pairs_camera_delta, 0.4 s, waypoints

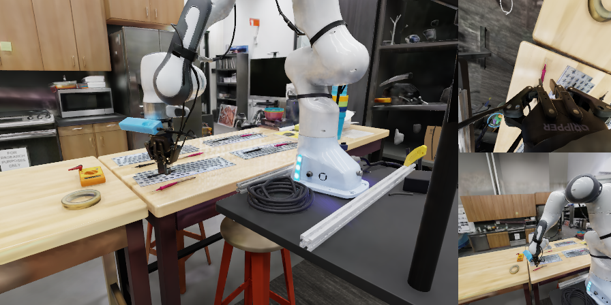R -202 56 847, 1 96 28, -85 -14 51, 26. Camera 358, -1 -96 -29

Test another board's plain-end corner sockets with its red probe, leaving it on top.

position x=-2 y=+22 z=+8 rotation rx=+0.6 ry=+8.1 rz=+2.9 grip=+1
